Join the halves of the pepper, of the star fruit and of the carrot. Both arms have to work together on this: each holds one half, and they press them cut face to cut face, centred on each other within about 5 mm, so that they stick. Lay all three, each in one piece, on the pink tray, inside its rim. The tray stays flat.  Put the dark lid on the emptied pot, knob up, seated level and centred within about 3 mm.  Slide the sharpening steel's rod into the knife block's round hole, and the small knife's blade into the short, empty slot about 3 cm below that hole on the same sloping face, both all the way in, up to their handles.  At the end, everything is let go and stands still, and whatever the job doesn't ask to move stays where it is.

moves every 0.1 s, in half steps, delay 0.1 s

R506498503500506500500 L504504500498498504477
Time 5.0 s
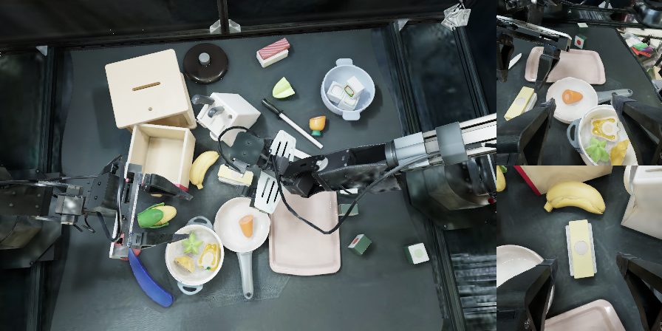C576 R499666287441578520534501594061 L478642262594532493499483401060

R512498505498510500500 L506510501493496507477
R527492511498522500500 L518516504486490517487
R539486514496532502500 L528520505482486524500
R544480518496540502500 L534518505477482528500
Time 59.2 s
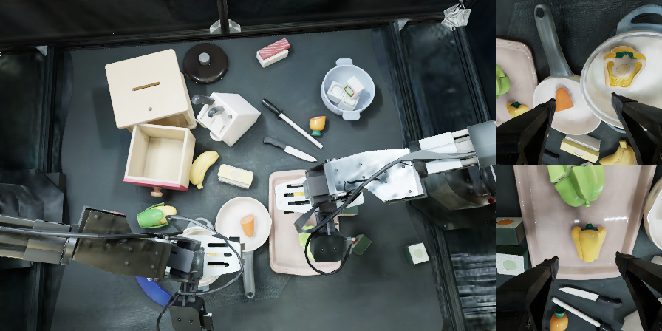C576 R533667272498600498400498494060 L490661246529596500404529499057

L456492496500498524494
L460500494500500522500
L465502491498500520500
L467504493498500518500
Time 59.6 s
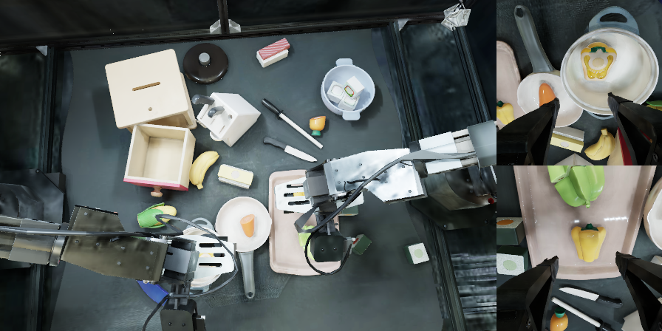C576 R533667272498600498400498494060 L483660246516599500401516498052

L471506491498502516500
L475506492501502514500
L479506492501502512500
L481506492501502512500
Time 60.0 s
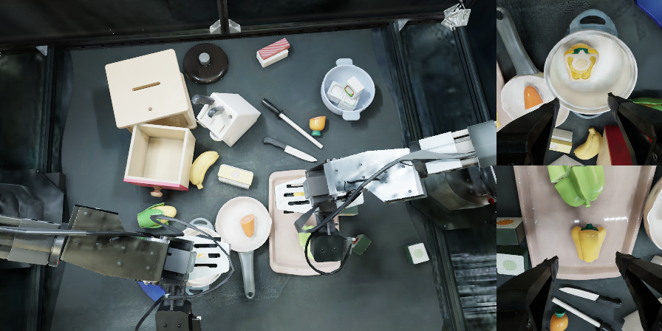C576 R533667272498600498400498494060 L479660245508600500400508498052

L481508492499500512500
L479510492499500512500
L485510492499502510500
L490510495501502508500
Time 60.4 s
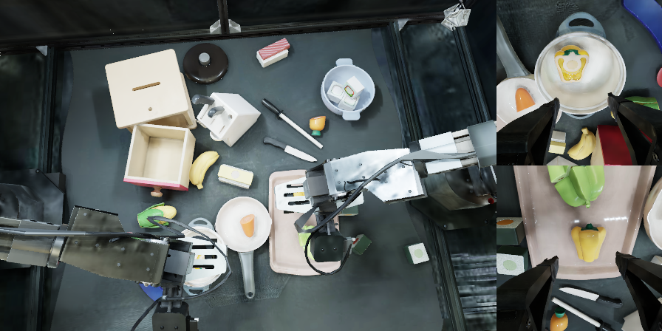C576 R533667272498600498400498494060 L477659245504600499400504498052

L494512495
L494514495
L494514495
L494514497
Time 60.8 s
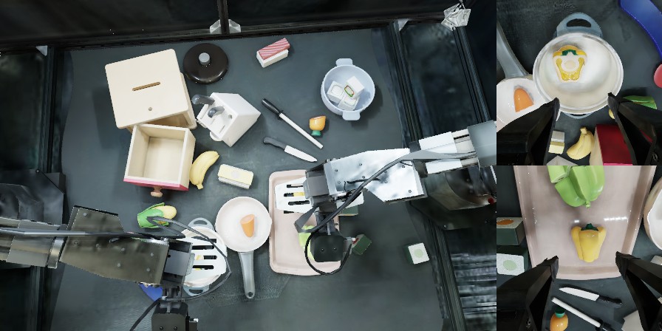C576 R533667272498600498400498494060 L477659245503600499400503498052

L494510497
L496508498
L498504500
hold
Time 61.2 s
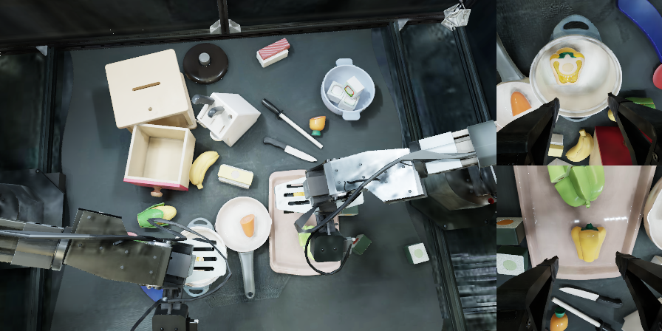C576 R533667272498600498400498494060 L476661244502600500400502499052

hold
hold
L502502498496500496492
L502504496495502493492
L505508494489504485495
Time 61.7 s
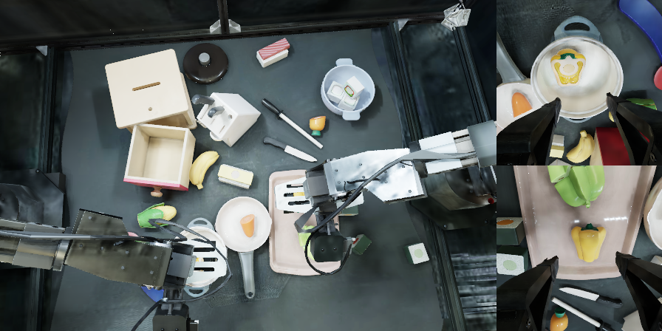C576 R533667272498600498400498494060 L477661243503600498400503499045

L505508492484506478500
L509506491481506472500
L511506493479506470500
L511508493477506468500
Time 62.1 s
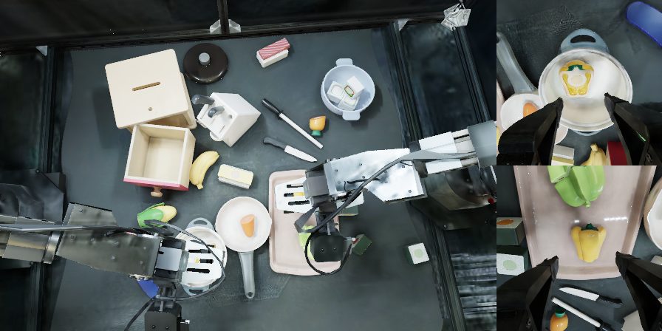C576 R533667272498600498400498494060 L479663241517598488402517505044

L511508493475504467500
L506512497480502476500
L504512498487498485500
L502512500491498489500
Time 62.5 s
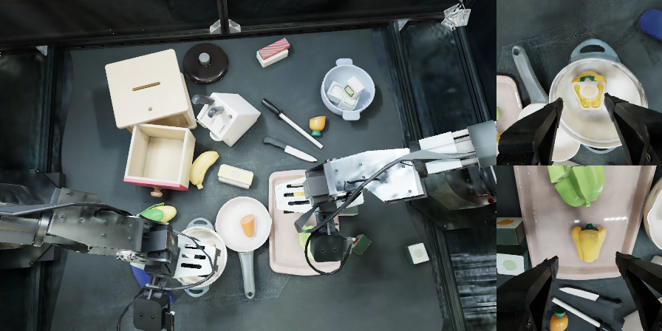C576 R533667272498600498400498494060 L481665239529593476405532506044

L500510500495498493500
L498514504
L495518506
L493522505
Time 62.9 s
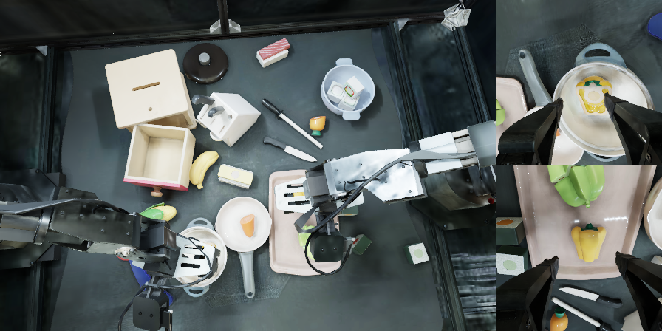C576 R533667272498600498400498494060 L482666238534590474407537506044

L491518505
L491512505
L491510505
L491510505
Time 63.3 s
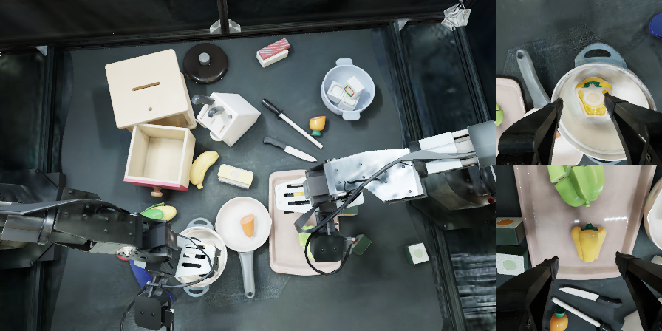C576 R533667272498600498400498494060 L482667238534590474407536505044

L493506505
L496504504
L500502504
hold
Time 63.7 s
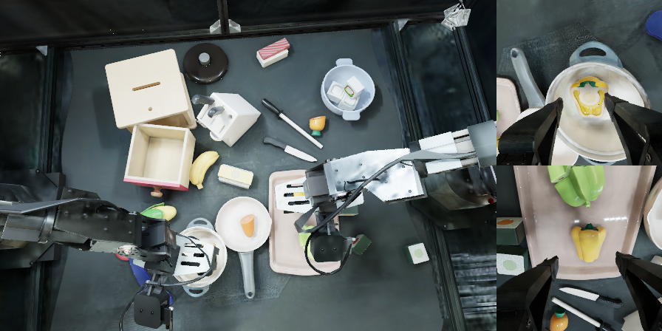C576 R533667272498600498400498494060 L481668239533591474407536505044

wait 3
L502504500
L502508498
L506518499
L506522497498498500500
L504518496
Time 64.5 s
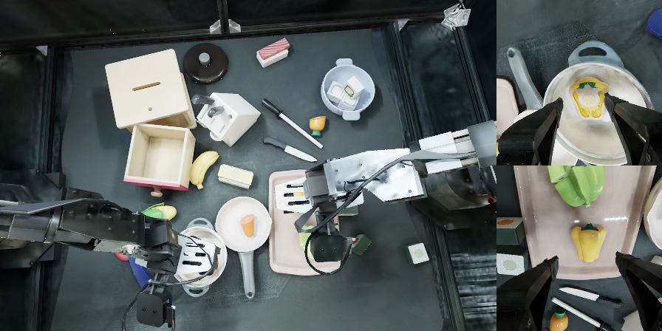C576 R533667272498600498400498494060 L482671238533591474407535504044

L498516498499500512500
L494516499502500524500
L500508500500500518500
L504504500500500516500
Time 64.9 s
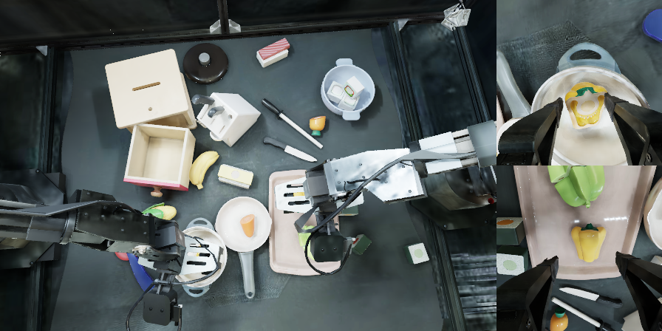C576 R533667272498600498400498494060 L480675238523594474403525505044

L504506500500500518500
L504502500501500514500
L504504500501500512500
L506502501501500512500
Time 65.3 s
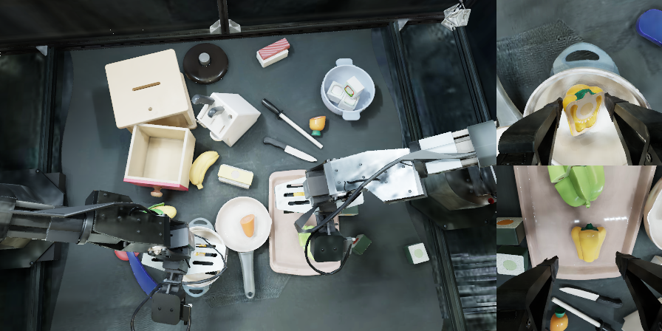C576 R533667272498600498400498494060 L479677238514595474401516505044

L506500501501498508500
L508496501
L508494501
L508492499
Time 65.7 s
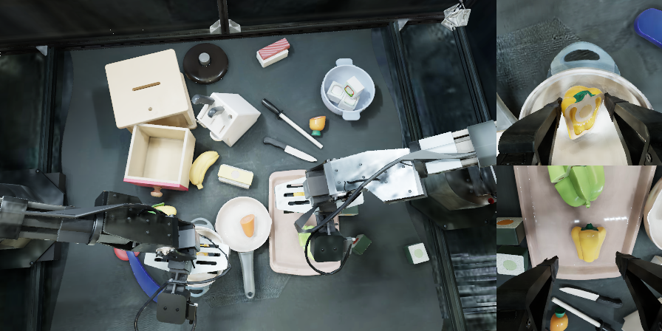C576 R533667272498600498400498494060 L479678238510596474401511505044

L508492499
L508492499
L508492499
L506494499
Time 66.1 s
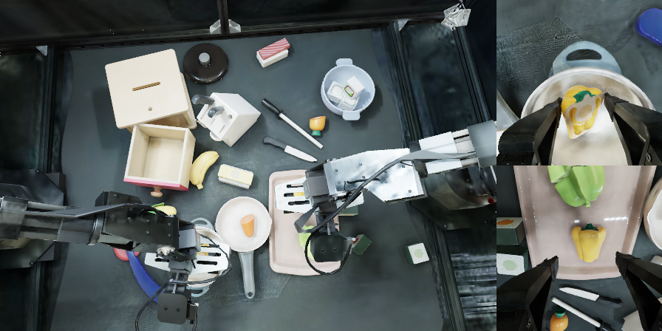C576 R533667272498600498400498494060 L480677238510596474401512504044

L504496498
hold
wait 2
L498498500499502506500
L496494502501502512500
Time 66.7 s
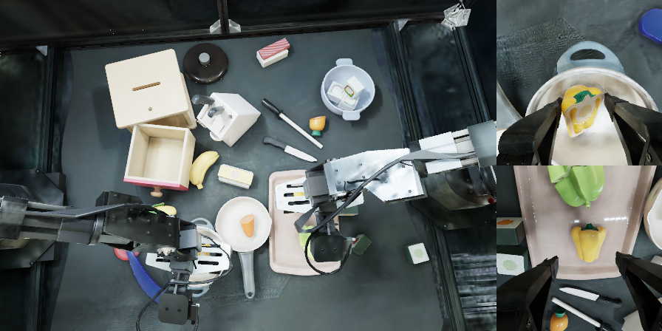C576 R533667272498600498400498494060 L480676238510596474401512504044

L490496503500500520500
L489500505502500522500
L491502507501500514488
L495504506501500508488
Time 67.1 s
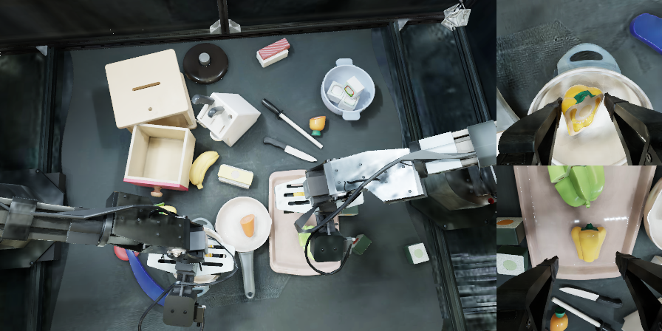C576 R533667272498600498400498494060 L479675238500597475400501505043

L497504506500500502490
L498504504500500502491
L498506504500500502492
L498506504500500502492
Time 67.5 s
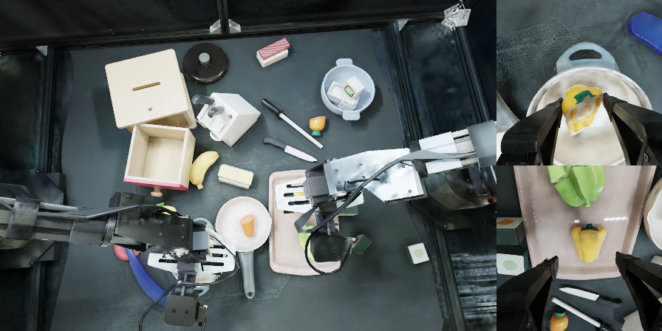C576 R533667272498600498400498494060 L479675238500597475400501505041

L500506504
L498506502
L500508500
L500512502
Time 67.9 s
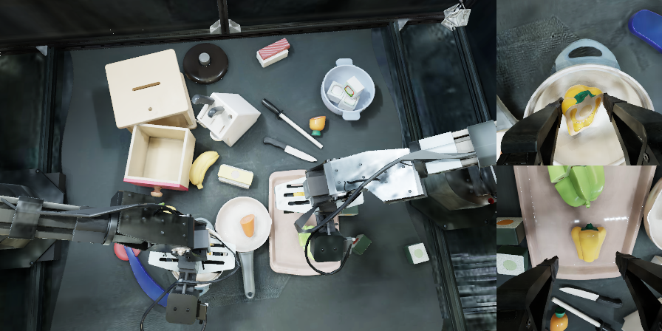C576 R533667272498600498400498494060 L479676239499597475400500504041

L498516500
L498518502
L496516502
L496514502
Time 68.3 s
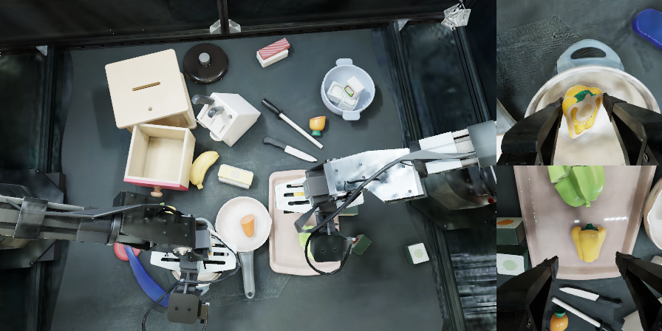C576 R533667272498600498400498494060 L479678239500597475400501505041

L494514503
L494514503
L494514503
L492510503
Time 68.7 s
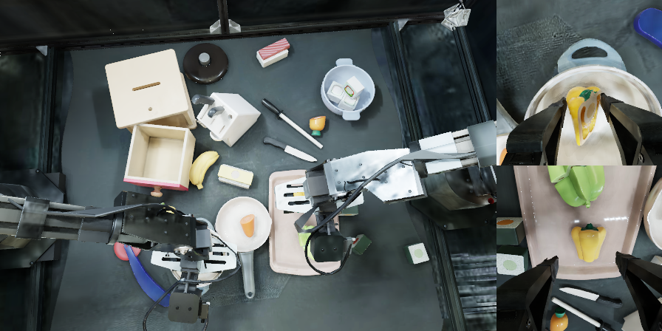C576 R533667272498600498400498494060 L479678239500597475400501504035

L492510503502500502466
L492510501502500502466
L494508501500500502468
L494508501500500502468
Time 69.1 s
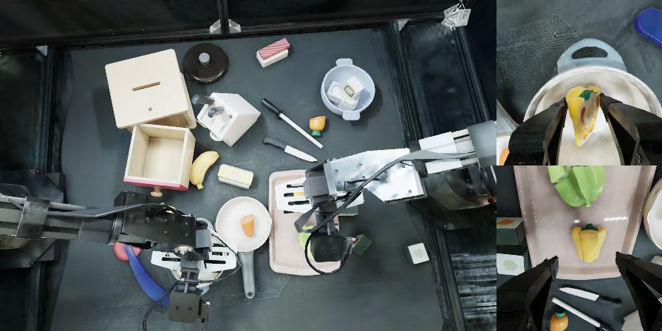C576 R533667272498600498400498494060 L479678239500597474400501504032

L494508503502500502468
L492508503
L494508501
L492508501
L492508501
L494508501
L494508501
L492508501
L494508501
L494508501
L494508501
L492508501
L492508501
L494508501
L494508501
L496504502
L494502501
L496494500
L498486500
L500456500
L500430498
L504412498500500498472
L508404497499500494474
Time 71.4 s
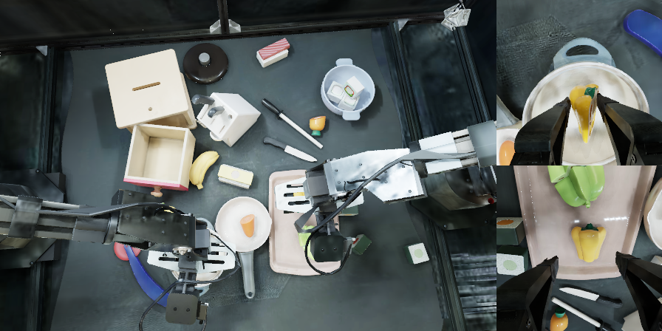C576 R533667272498600498400498494060 L478672239497597475400498505026

L509422495499500494475
L508438497501498494475
L508458499
L508470497
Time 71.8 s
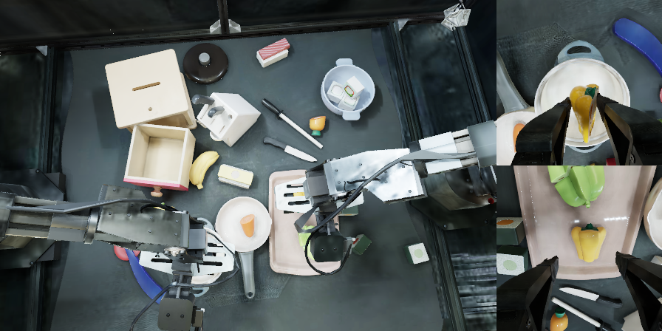C576 R533667272498600498400498494060 L478664239497597476400498505026

L508478497
L508478497
L508478497
L509478495
L506484497
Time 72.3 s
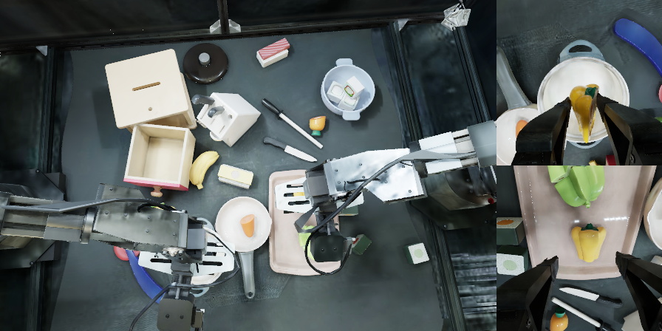C576 R533667272498600498400498494060 L479662239499597475400499504025

L504490496
L502494498
hold
hold
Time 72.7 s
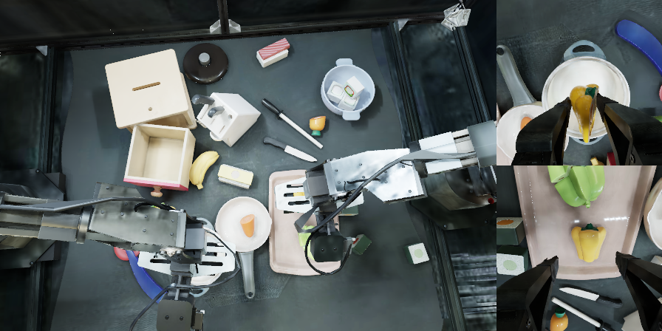C576 R533667272498600498400498494060 L479661239500597475400501504025

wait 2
L495502493501500494490
L489502485501498488490
L477498472503498474490
L464496460505496466490
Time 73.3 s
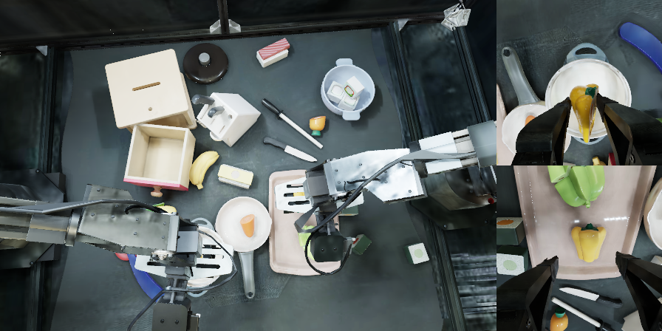C576 R533667272498600498400498494060 L479659237508597476400509503025

L458470454506496460490
L458450454506496458490
L458438456506496458490
L460434458508496459490
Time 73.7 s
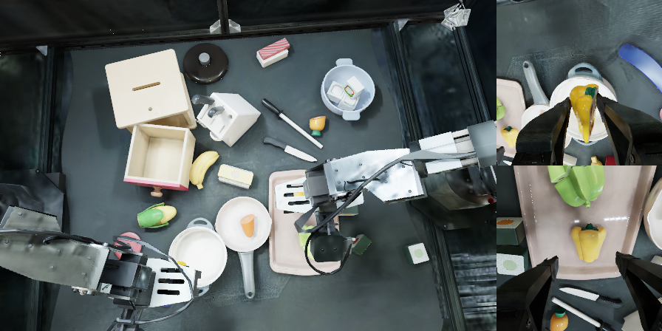C576 R533667272498600498400498494060 L473649229535592479406535499025

L460436458508496461490
L460440460510498461490
L462452460510498459490
L462464460512498459490
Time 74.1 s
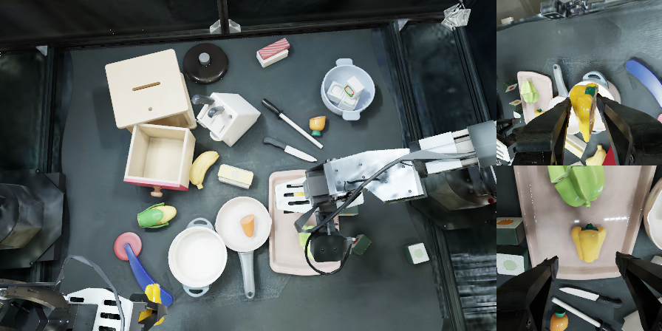C576 R533667272498600498400498494060 L466635221558580484419558494025

L466486458512500459490
L468506461514500461490
L475546469515502467490
L478574476517504473490
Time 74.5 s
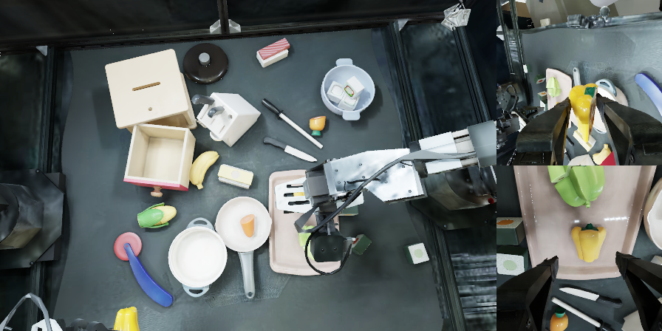C576 R533667272498600498400498494060 L460632213576564487435576491025

L487572487516506483490
L491582493515504489490
L492592497515502491490
L488604495515502493490
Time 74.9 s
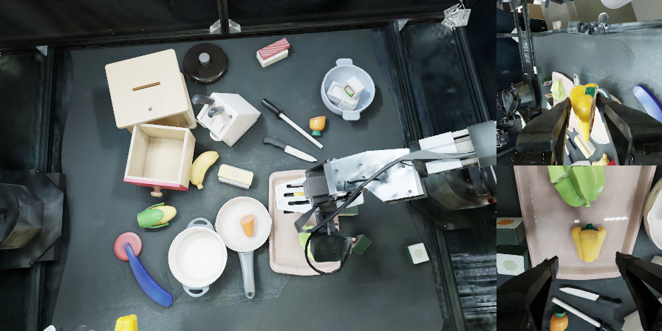C576 R533667272498600498400498494060 L459642210582556489443582492025

L488580497515504495490
L488580499513504495490
L488588503513502493490
L486600501513502493490
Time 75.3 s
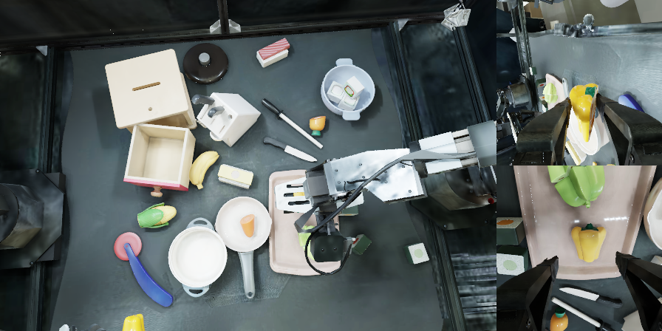C576 R533667272498600498400498494060 L457654208584553490447584492025

L488594503515504495490
L489584507512504497490
L491570511512504499490
L492562515510502501490
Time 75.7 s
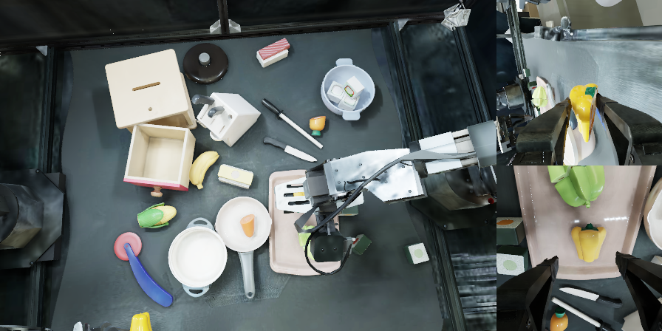C576 R533667272498600498400498494060 L457666206586550491449586494025

L492550515510502501490
L492538515510502501490
L492528515510502501522
L492522515508502503522
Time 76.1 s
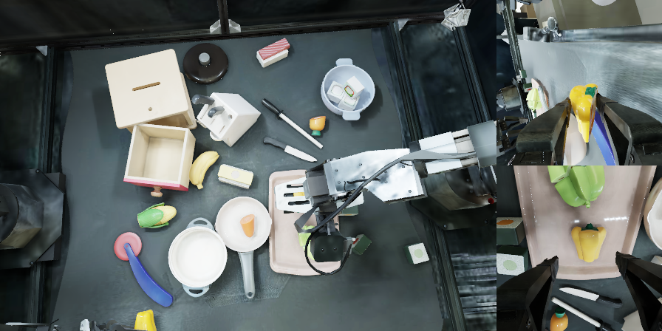C576 R533667272498600498400498494060 L456671206586550491450586496027

L492518517508500503519
L492518515506500503500
L492518517508500503500
L492518515508500503500
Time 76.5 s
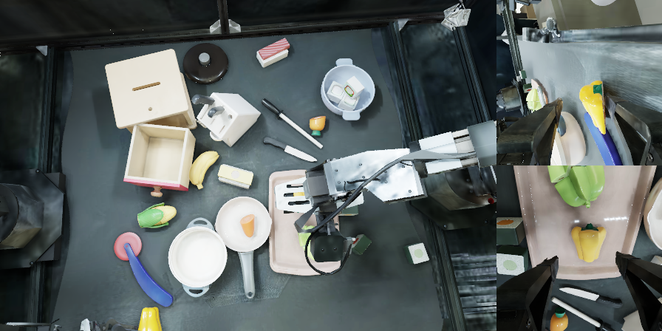C576 R533667272498600498400498494060 L456671207586550491449586496046

L495514514506500503500
L497508510
L497504506
L494502503
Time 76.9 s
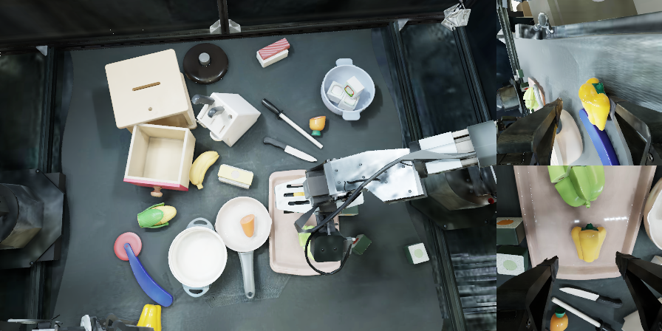C576 R533667272498600498400498494060 L456673208586551492448586498046

L492502503
L480500500
L470500501
L462496502
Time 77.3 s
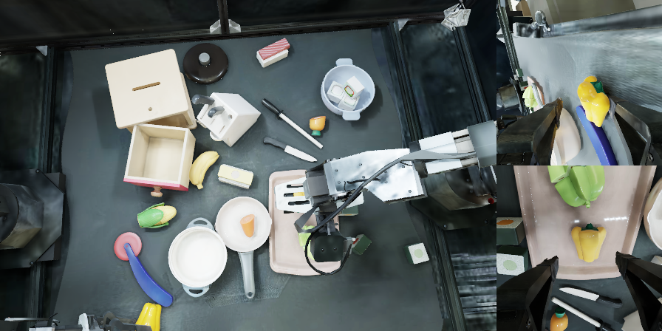C576 R533667272498600498400498494060 L453674209585551493448586499046

L458490502
L458476500
L458466500
L472462499499500510515
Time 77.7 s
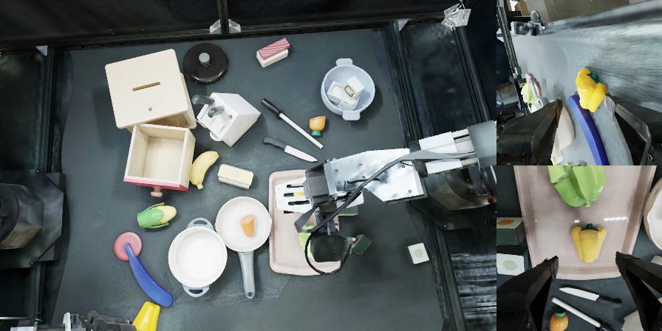C576 R533667272498600498400498494060 L445671209585551492448586499046

L484462498498500522515
L502464498497496534509
L514466497494494540500
L521468490492492541500
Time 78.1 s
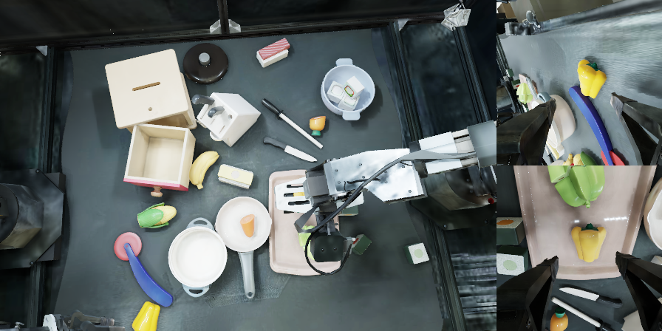C576 R533667272498600498400498494060 L443666210575566494434575504060

L522472484490494541500
L520478482490494541500
L520482482490492541500
L520486480490492541500
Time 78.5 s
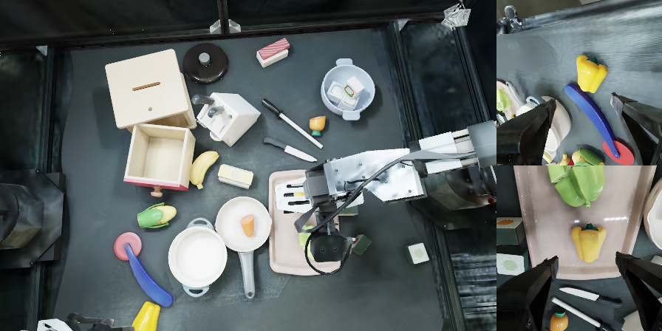C576 R533667272498600498400498494060 L446665211556583498417556504060

L520488480490492541500
L520492482492492541500
L520492484492492541500
L520492484492492541500
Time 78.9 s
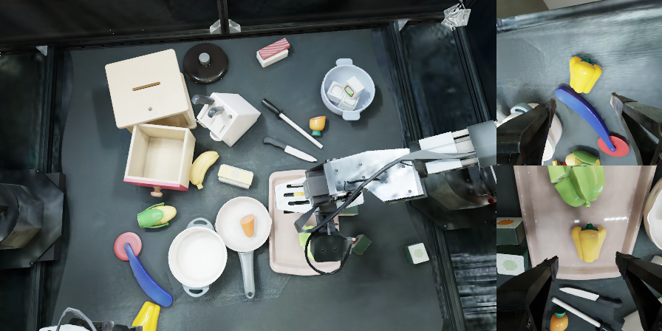C576 R533667272498600498400498494060 L447665211532595499405532502060

L522492484494492542500
L524492484494494540500
L524492484494496540500
L521498486496496524500
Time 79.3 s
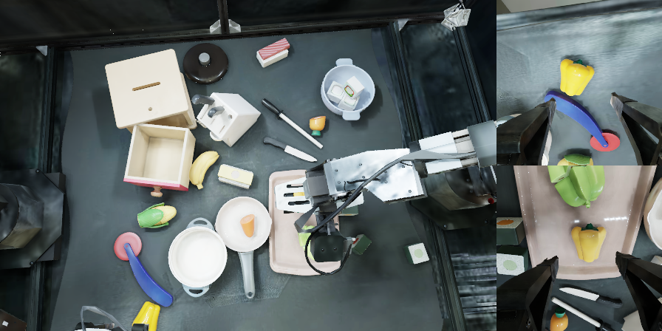C576 R533667272498600498400498494060 L448666210505600501400505499060

L519500488495496510500
L517504488494500501500
L517502488494502499500
L521496488494500497500
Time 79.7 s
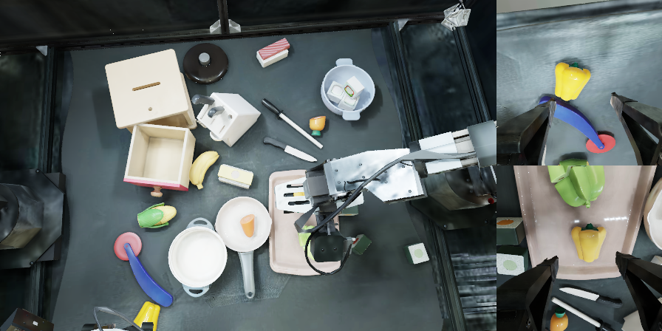C576 R533667272498600498400498494060 L448669210498600501400498498060

L521490488494500495500
L521488490495500493500
L519488490495500493500
L519488490495500493500
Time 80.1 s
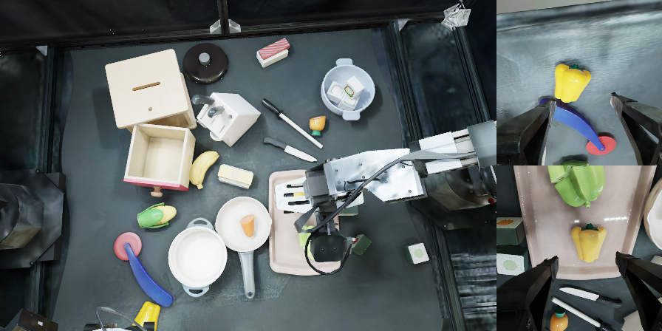C576 R533667272498600498400498494060 L449669210498600501400498498060

L517490492494500495500
L511492493
L506494497
L502496498
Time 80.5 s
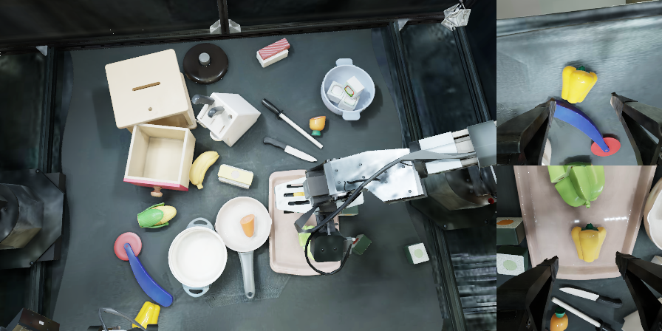C576 R533667272498600498400498494060 L451668209499600499400499498060

L500496498
hold
L500500500500504500500
L500502500500510498500
L502506498498522498500
L500514500500530500500
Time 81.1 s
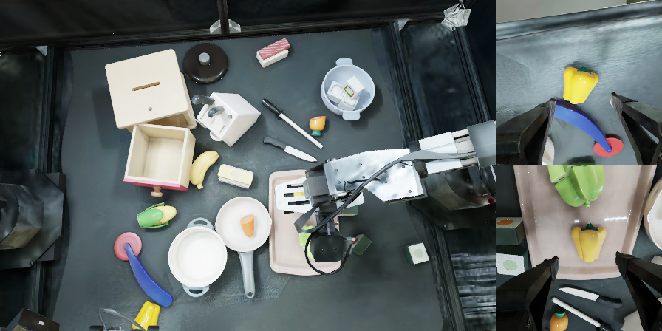C576 R533667272498600498400498494060 L452668208500600498400501504060

R496514498504500498500 L498520502500536500500
R492526495 L496526504502540502500
R492542495504498498500 L492536503502534502500
R492546495 L489542507504526504500
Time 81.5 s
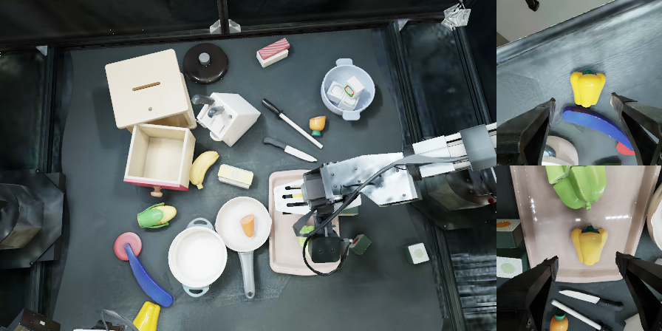C576 R532671272498600500400498493060 L453669207502600496404503527060

R496544496 L487540507504520504500
R502530498 L485532509504512504500
R504524498 L485534509503504506500
R504522500 L483536508503500506500
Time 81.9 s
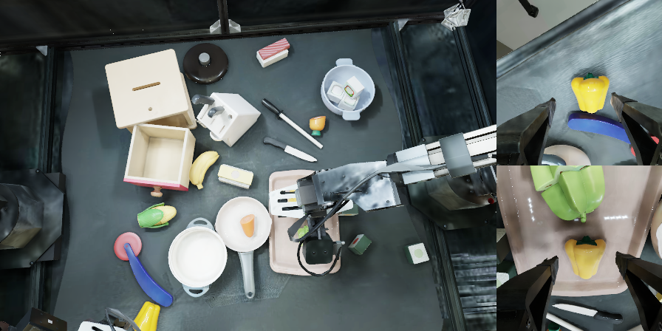C576 R531676271498600500400498493060 L453673207503600496407504535060

R506522501 L485538509505500507500
R506520501 L485536509506500505500
R508518501 L485536511504500504500
R506514501 L485530511504500504500
